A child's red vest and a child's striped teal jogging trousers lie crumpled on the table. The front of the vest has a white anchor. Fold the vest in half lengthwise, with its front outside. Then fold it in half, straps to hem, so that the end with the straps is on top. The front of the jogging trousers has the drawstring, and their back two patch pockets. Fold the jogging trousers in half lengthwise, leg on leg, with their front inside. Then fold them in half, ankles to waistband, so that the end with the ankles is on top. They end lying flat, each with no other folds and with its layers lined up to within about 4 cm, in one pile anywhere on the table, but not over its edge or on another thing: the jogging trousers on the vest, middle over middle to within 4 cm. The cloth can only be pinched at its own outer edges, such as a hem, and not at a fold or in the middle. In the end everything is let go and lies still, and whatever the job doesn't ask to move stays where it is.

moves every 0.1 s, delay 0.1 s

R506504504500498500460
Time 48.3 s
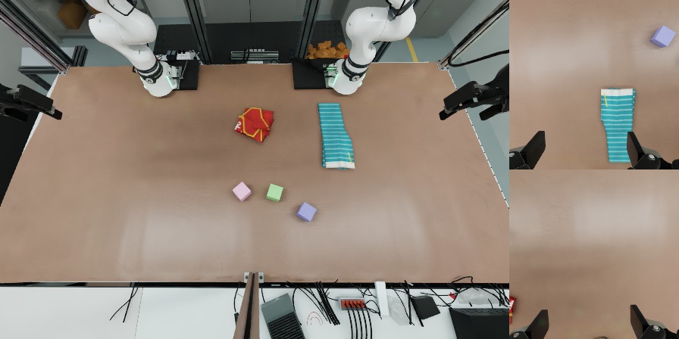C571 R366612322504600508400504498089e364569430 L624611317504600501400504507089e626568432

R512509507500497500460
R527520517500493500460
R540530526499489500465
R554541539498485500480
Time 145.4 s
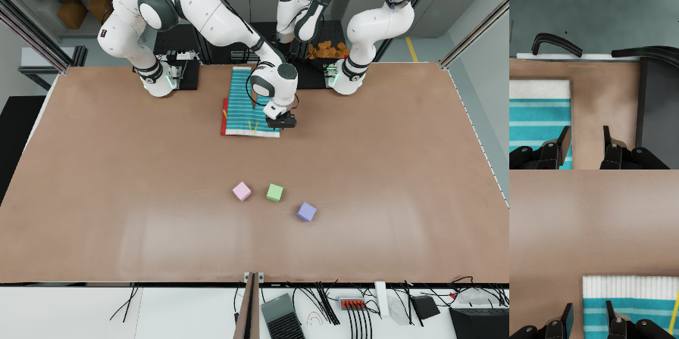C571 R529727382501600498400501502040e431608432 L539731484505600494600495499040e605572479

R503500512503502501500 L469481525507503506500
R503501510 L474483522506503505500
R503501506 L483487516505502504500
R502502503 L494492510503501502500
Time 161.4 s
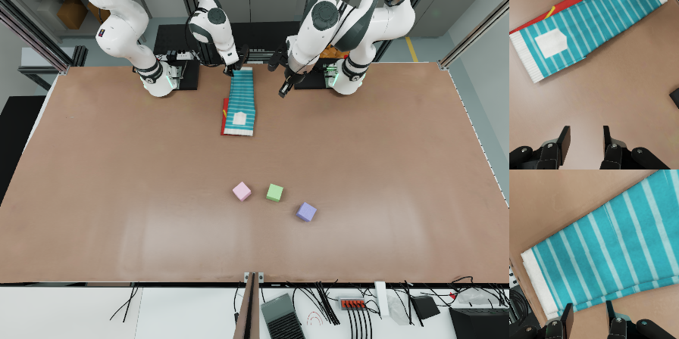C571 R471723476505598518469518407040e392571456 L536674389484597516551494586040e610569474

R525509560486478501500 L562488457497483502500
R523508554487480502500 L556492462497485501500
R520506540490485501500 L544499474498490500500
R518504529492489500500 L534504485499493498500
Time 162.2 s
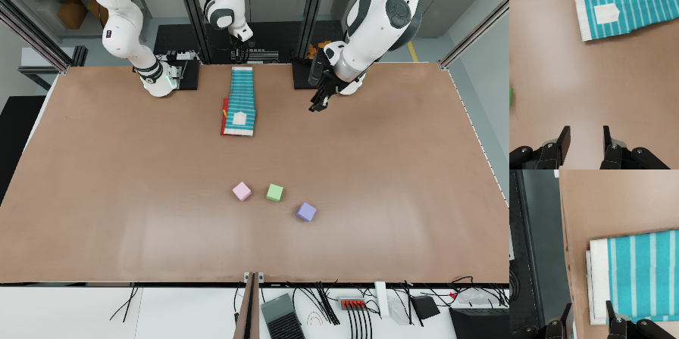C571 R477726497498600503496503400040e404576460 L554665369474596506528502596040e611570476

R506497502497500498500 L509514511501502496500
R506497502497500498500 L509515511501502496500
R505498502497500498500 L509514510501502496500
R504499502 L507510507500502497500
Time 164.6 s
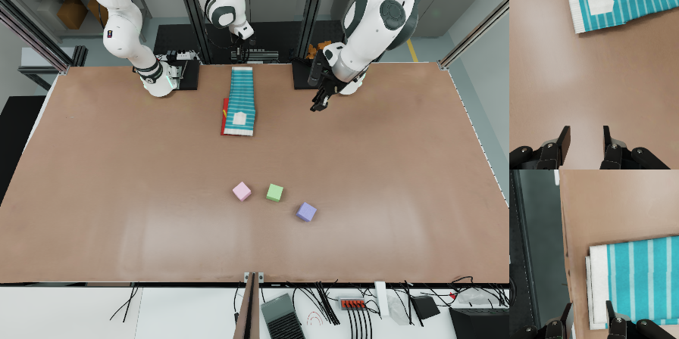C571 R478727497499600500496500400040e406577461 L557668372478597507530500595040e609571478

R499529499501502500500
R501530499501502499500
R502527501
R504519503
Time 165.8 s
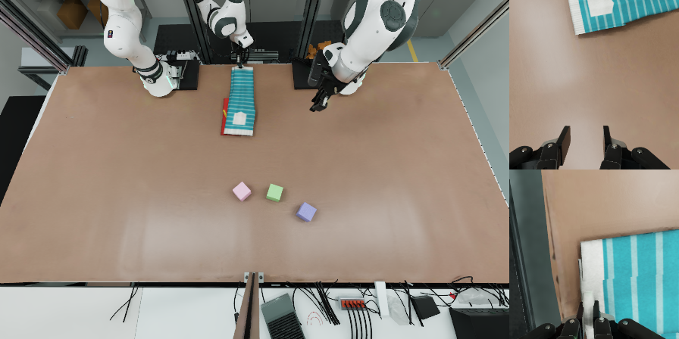C571 R478736496499600500494500400012e412581461 L556668371477597507530500595040e609570477

R500504503501500499487
R499504503501500499487
R499504503
R499504502
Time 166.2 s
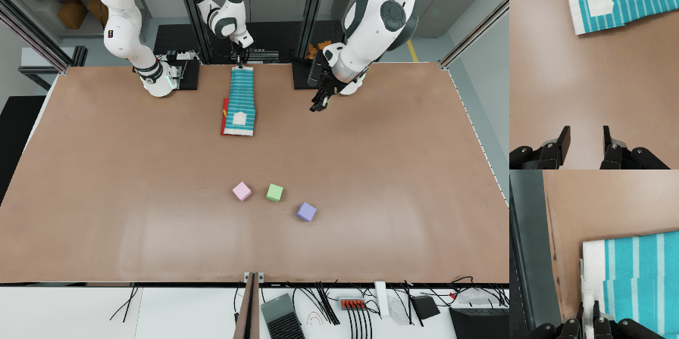C571 R478736496500600500494500400012e412581461 L556668371477597507530500595040e609570477

R499504502
R499504502
R498504502
R498504502
R498504502
R498504502
R498504502
R498504502
R498504502
R498504502
R498504502
R498504502
R498494501
R498484500
R497460494
R496435488502500500490
R494413476504500500490
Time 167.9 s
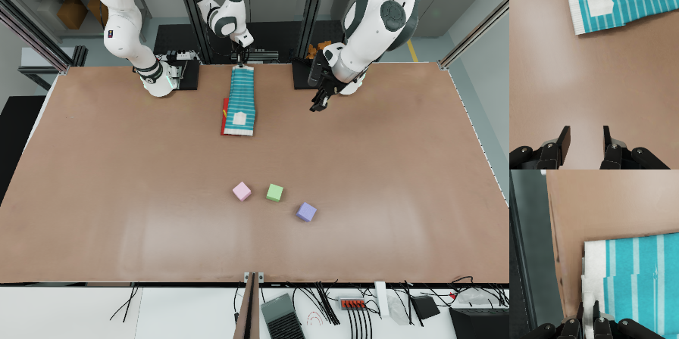C571 R480729497500600502493502400012e405577460 L556668371477597507530500595040e609570477

R491401464505499500490
R486401452509499499490
R482406447513499499490
R481415442518498498490
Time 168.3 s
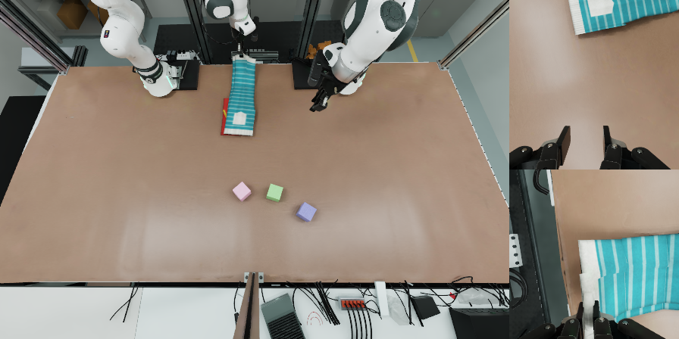C571 R481705487499599510493510401012e389570459 L556668371477597507530500595040e609570477

R482422439523498497490
R484430435528499497490
R486436433532499496490
R490445431535499496490
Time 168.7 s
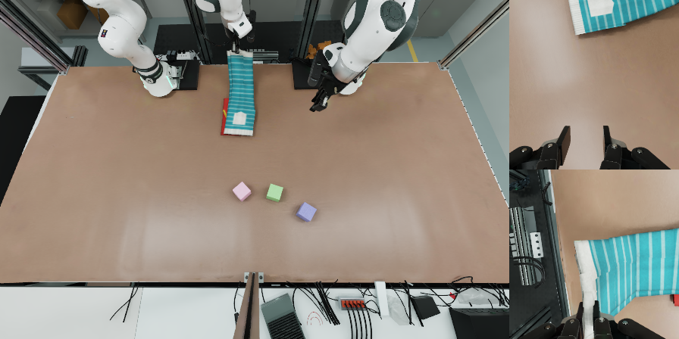C571 R476684465500594533492533406012e372566457 L556668371477597507530500595040e609570477

R495451431536499495490
R500462428536499495490
R505472426535499495490
R510490424533498495490
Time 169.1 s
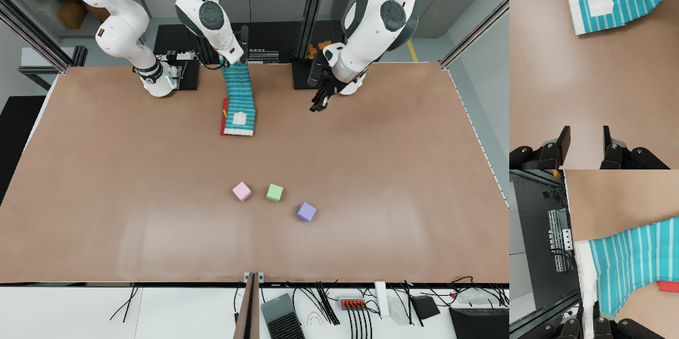C571 R470673440502579561492561421012e375567449 L556668371477597507530500595040e609570477

R513503423532498494490
R515519424528498494490
R515529424525498494490
R515539428520498494490
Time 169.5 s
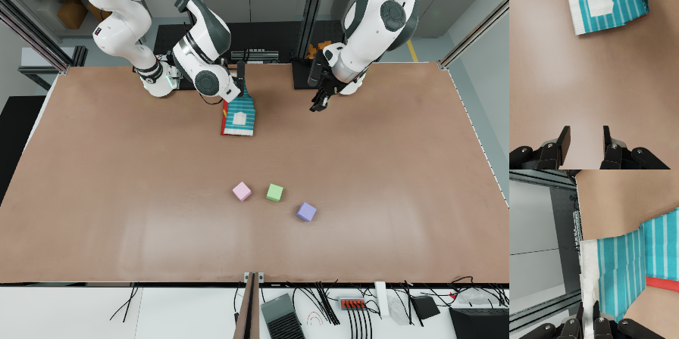C571 R468680413503560580492580441012e393577429 L556668371477597507530500595040e609570477

R515544432516499494490
R515549440512499494490
R514551446508499493490
R514548458506499493490
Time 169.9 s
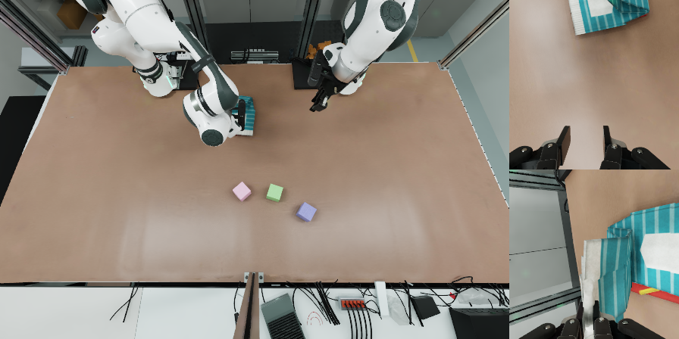C571 R468700394503553585491585447012e406593412 L556668371477597507530500595040e610570477

R513545467505499493490
R512538476505499493490
R511534481504499493490
R511530482504499493490
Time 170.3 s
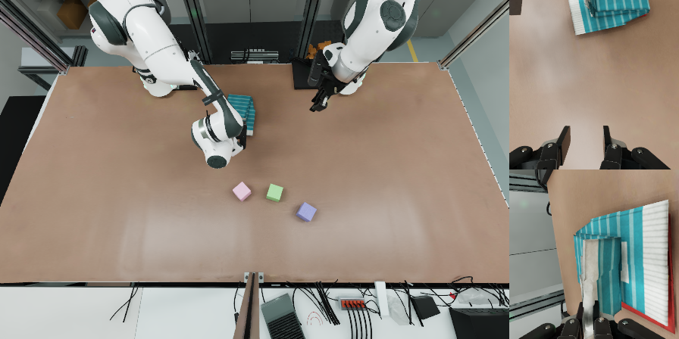C571 R468716386503552586491585449012e411607403 L556668371477597507530500595040e610570477

R511527480503499493490
R510520481503499493490
R509515484503499493490
R508506490503499494490
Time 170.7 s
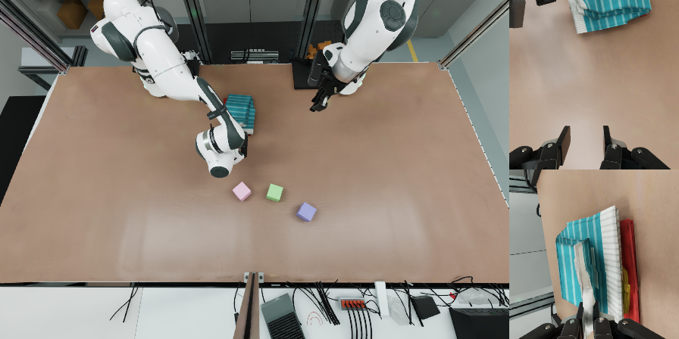C571 R469724381503552586492586449012e413615399 L556668371477597507530500595040e610570477

R508499495503499494490
R508492499503499494490
R507488500503499494490
R507487501503499494490
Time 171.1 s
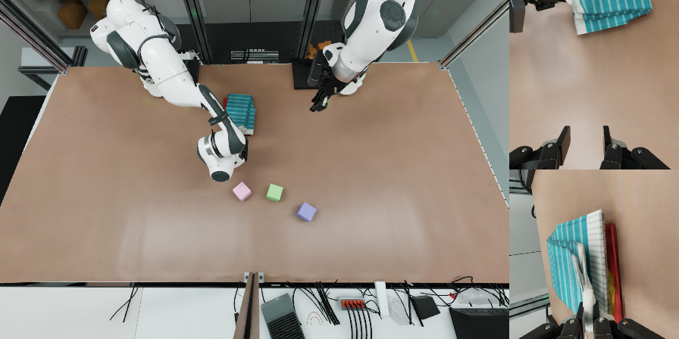C571 R469726380503551586492586449012e413618397 L556668371477597507530500595040e610570477

R506487501503499494490
R505489501503499494490
R504492500502500496490
R503496500
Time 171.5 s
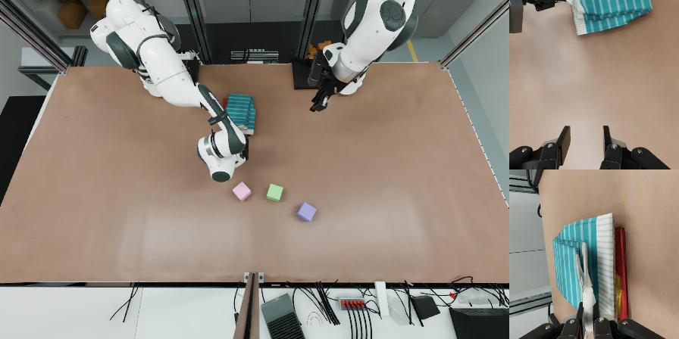C571 R470724380504550587496587450012e412618397 L556668371477597507530500595040e610570477

R502498501
R502499502
R502499502
R502500502
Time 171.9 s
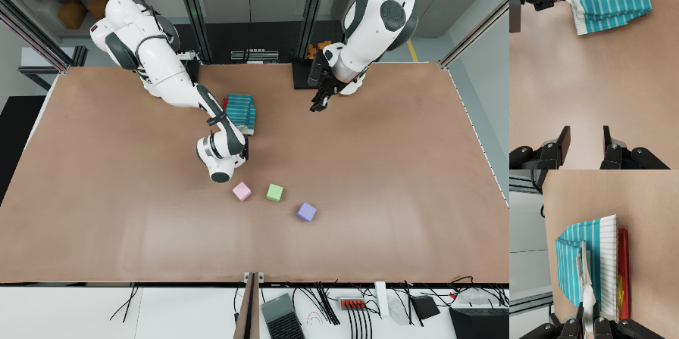C571 R470723380505549587497587451012e412618397 L556668371477597507530500595040e610570477

hold
hold
hold
hold
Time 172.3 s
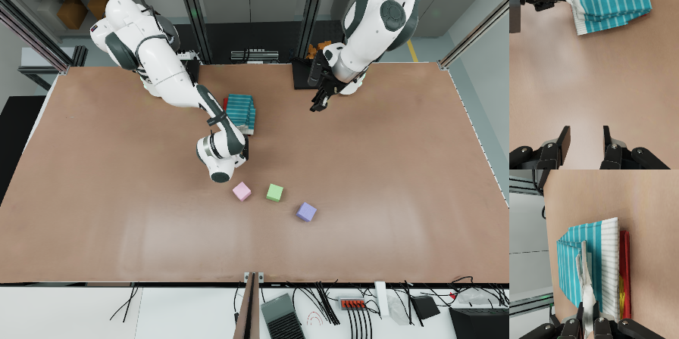C571 R471723380505549587497587451012e412618397 L556668371477597507530500595040e610570477

hold
R499501501500500500528
R499500501500500500528
R499500500500500500528
R499499500500500500520
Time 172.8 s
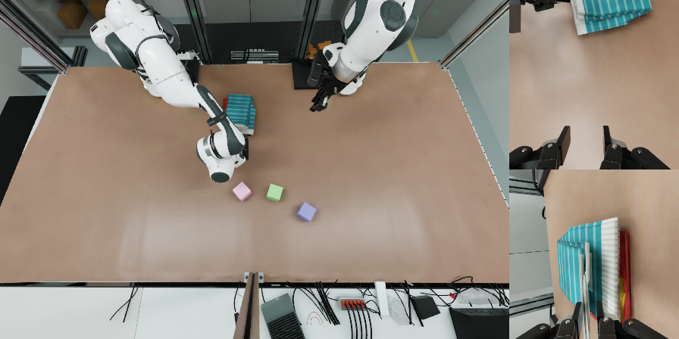C571 R471723380505549587497587451032e412618397 L556668371477597507530500595040e610570477

R499499499499500500508
hold
R499499498
R499498497
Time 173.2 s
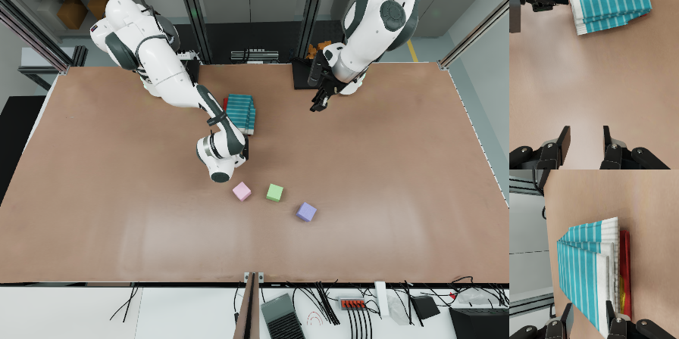C571 R471723380505549587497587451040e412618397 L556668371477597507530500595040e610570477

R499494492
R498489487
R492477480495503500500
R486466473490505499500
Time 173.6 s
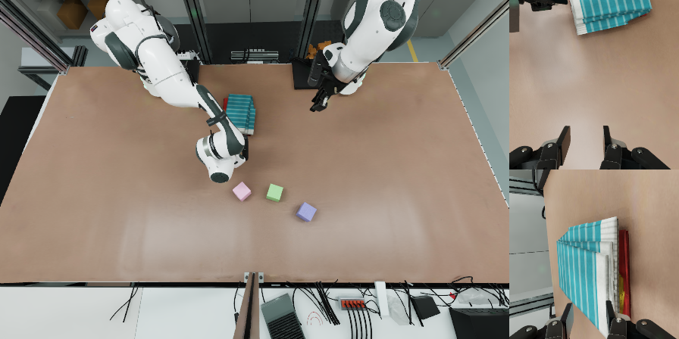C571 R470721378506551586497586450040e410614398 L556668371477597507530500595040e610570477

R472453471480511498500
R459445473471516498500
R446441482463520498500
R449451498469515499500
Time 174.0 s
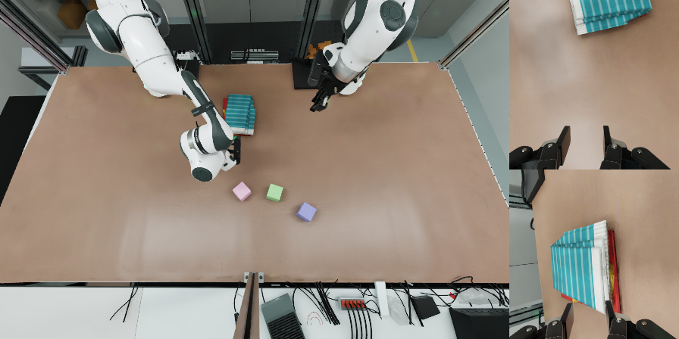C571 R462708365521570568488571430040e401596408 L557668371477597507530500595040e610570477

R442451508465516501500
R455470514473510502500
R449467508467514505500
R441459502461519507500
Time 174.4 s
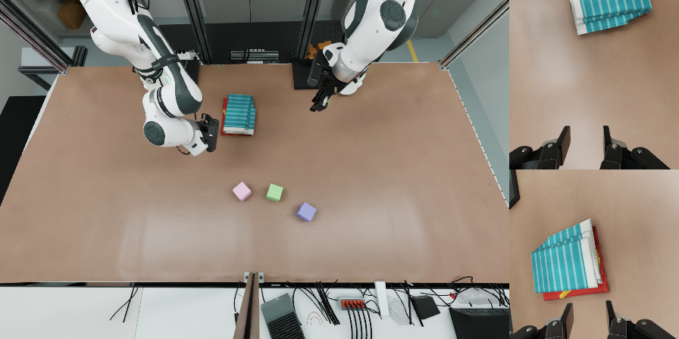C571 R448697365528587540475547415040e382574429 L557668371477597507530500595040e610570478

R439453496458521508500
R441445499458521506500
R456451503467516504500
R468461502474512502500
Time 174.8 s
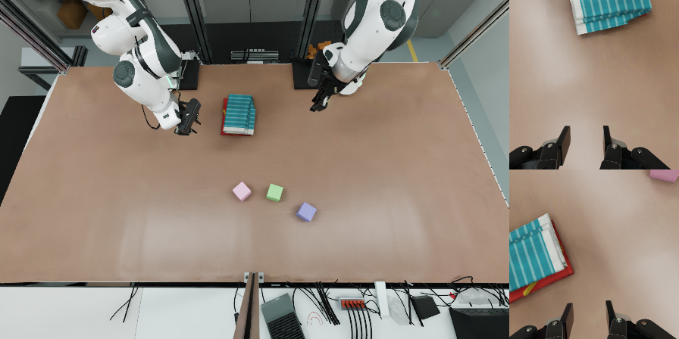C571 R432686364524597501455512412040e363566450 L557668371477597507530500595040e610570478

R481475498483506502500
R489485492489503502500
R495490489492502502500
R499492486494501502500
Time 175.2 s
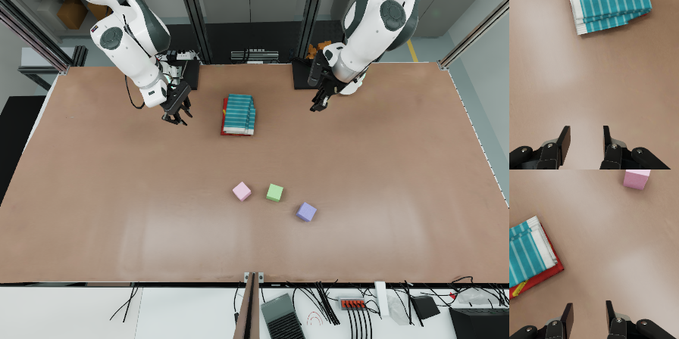C571 R428683367525597493452506413040e354566460 L557668371477597507530500595040e610570478

R500492486494501502500
R500491487494501502500
R500492489495501502500
R500493492497500501500
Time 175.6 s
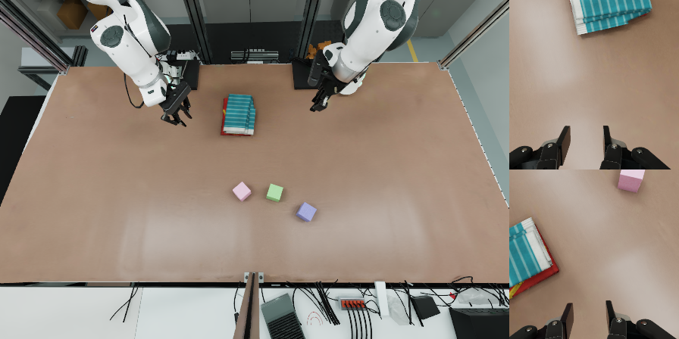C571 R428682364523597489451502413040e354566461 L557668371477597507530500595040e610570478

R500495495
R500496497
R500497499
hold
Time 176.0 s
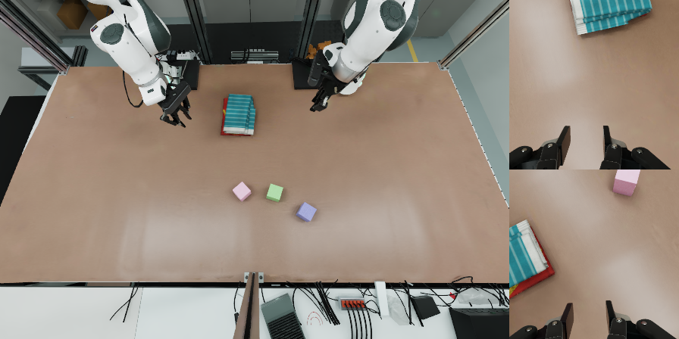C571 R428681363523597487451500413040e354566461 L557668371477597507530500595040e610570478

hold
hold
hold
hold
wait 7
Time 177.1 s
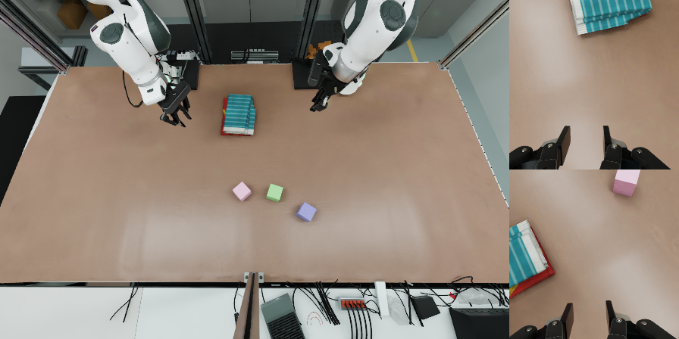C571 R428681363523597488451500413040e354566461 L557668371477597507530500595040e610570478

hold
hold
hold
hold
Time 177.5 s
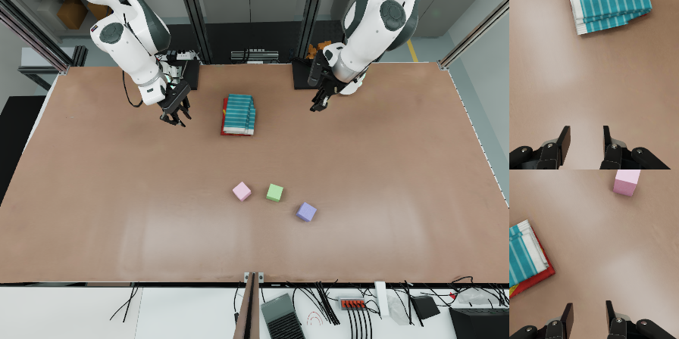C571 R428681363523597488451501413040e354566461 L557668371477597507530500595040e610570478

done
